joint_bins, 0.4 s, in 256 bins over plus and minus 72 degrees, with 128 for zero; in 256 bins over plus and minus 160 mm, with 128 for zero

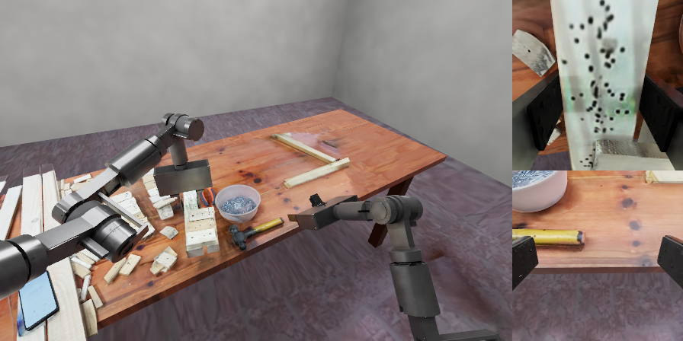R joints 134 -90 -96 -86 22 84 -16, 643 -157 111, 65 37 -67, 49 -87 -1, 94. L joints -153 -104 120 -38 -23 100 -46, 669 226 104, -2 -2 -100, 28 -96 2, 47. Torso joints 220. Base. Camera 57 4 702, 81 0 -58, 0 -100 0

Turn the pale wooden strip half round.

128 128 128 128 128 128 128 255 128 130 139 125 117 128 165 5 128 128 128 128
